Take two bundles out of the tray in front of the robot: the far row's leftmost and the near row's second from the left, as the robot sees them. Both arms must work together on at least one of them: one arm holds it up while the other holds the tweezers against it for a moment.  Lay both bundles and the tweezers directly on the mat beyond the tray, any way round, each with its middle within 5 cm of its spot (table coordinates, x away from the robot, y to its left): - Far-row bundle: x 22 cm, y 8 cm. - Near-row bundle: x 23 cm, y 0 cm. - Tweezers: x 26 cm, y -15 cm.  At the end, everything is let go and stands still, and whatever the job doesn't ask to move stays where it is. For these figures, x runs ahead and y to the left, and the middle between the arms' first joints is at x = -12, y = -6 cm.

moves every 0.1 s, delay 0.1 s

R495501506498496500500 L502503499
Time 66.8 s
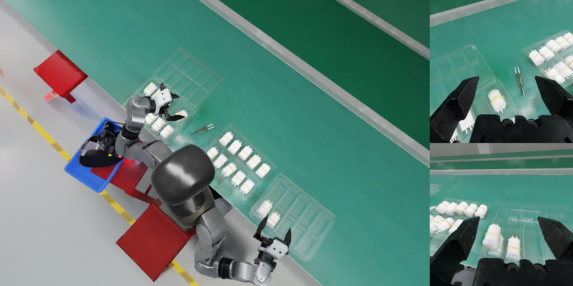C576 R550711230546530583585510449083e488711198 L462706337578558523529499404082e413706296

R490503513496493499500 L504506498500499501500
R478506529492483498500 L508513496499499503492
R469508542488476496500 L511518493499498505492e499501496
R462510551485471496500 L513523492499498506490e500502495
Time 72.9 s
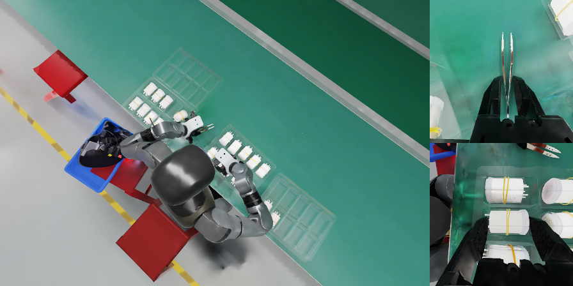C576 R501744290454579541570504572054e534704231 L479749325553581524541500409016e416709297

R500503498499500500480 L501498501
R500503498498501500480 L501498501
R500503498 L501498501501500500484
R500503498 L501498501501500500484
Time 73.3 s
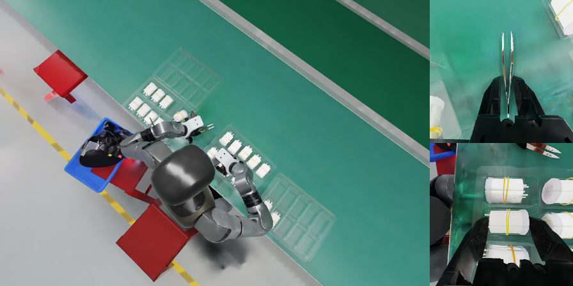C576 R501744290454579541570504572054e534704231 L479749325553582523541499409007e416709297

R500503498 L501498500501500500494
R500503498 L502498500501501499494
R500503498 L502498500501501499494
R500503498 L502498500
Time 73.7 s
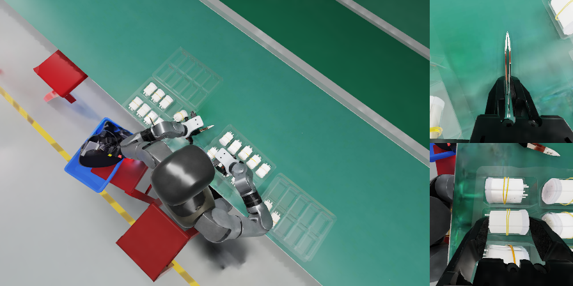C576 R501744290454579541570504572054e534704231 L479749325553581523541500409007e416709297

R500503498
R500503498
R500503498
R500503498
R500503498
R500503498
R500503498
R500499499 L500491500
R500496501 L500484500
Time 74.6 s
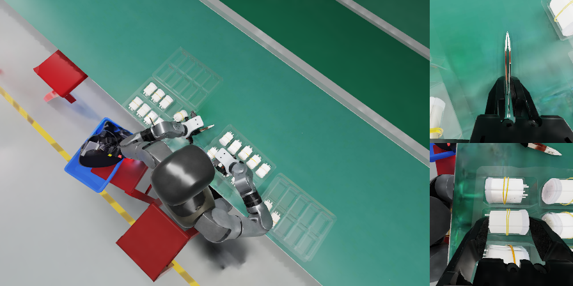C576 R501744290454579541570504572054e534704231 L479748326554581524540501409007e417709298

R500487501499502500490 L503471502500504498494
R500477501501503501490 L507461504500508497494
R497464502503503503490 L513457507500516497494
R497457502505503504490 L517458508499520498494e504464544
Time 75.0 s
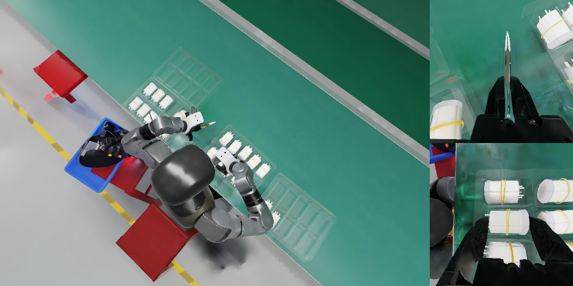C576 R501739290455579542573505569054e534703233 L482735327558579520531501405007e418705305

R509461513505508504490 L522470510499524500494e506455544
R519467525506513504490 L529479510497525499494
R531481538504518504490 L534489512497525499494
R538492544503521503490 L532496515498525501494
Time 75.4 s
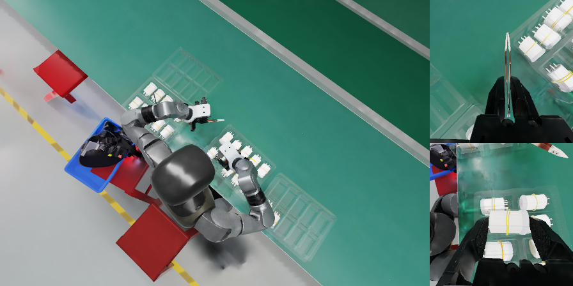C576 R506728298459574552581504559054e535702237 L491726331562579500498501400007e424693319

R542498547503522502490 L530501515499525502494
R544498548504522501490 L528505516499526504494
R541498544504520501490 L524507515500523505494
R537498540503518501490 L521507515501521505494
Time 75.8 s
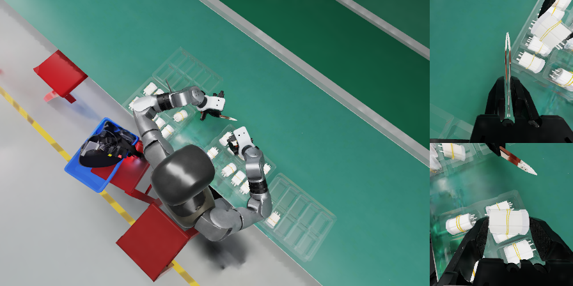C576 R519729313471573562593506537054e533701245 L504724335558579479465501406007e435688327

R528497529503513500490 L513506512501514504494
R520496520503509500490 L509502511501509502494
R511495510503505499490 L505499508501504500494
R504494507502502499490 L505496506
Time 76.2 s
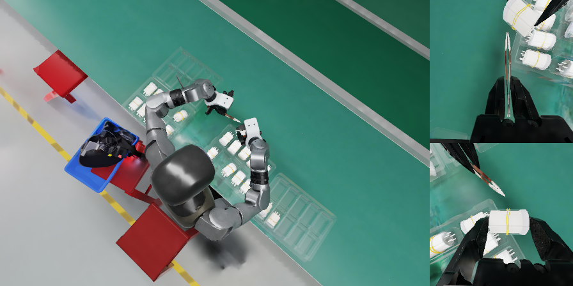C576 R527730320479572566597506524054e532700250 L506727337550582470451498413007e443690330

R500493505 L505494505
R499493504 L505493504
R500494503 L505493504
R500493503 L505492504
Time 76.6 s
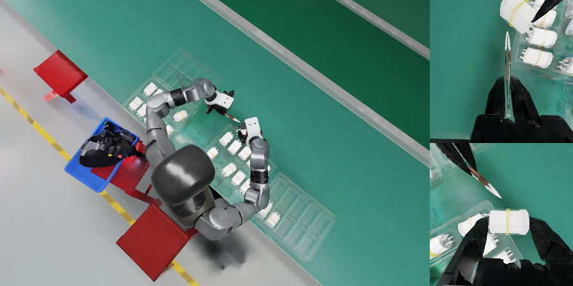C576 R527730320480572566597506523054e531700250 L506728337549582470450498413007e444690330

R499493504 L505492504
R499493504 L505492504
R500493504 L506492504
R500493503 L505492504
R499493503 L505492504
R499493503 L506492504
R499493503 L506492504
R499493504503499500490 L505492504
R499493504503499500490 L505493504
R499494503 L505492504
R499495502 L505492504
R499496502 L505493504
